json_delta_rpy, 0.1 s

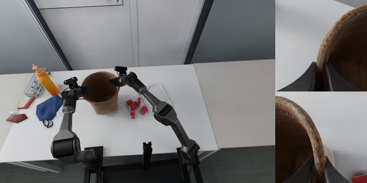R 445 124 239, 49 45 -75, 24 -89 -38, 13. L 379 346 256, 66 11 -75, 30 -95 13, 14. Camera -192 -12 1057, 56 0 -83, -4 -100 -3

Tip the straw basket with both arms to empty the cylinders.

{"right": {"position": {"x": -0.2, "y": -0.1, "z": -0.5}, "rotation": {"roll": -0.1, "pitch": -0.1, "yaw": 0.1}, "grip": 0.10}, "left": {"grip": 0.00}}
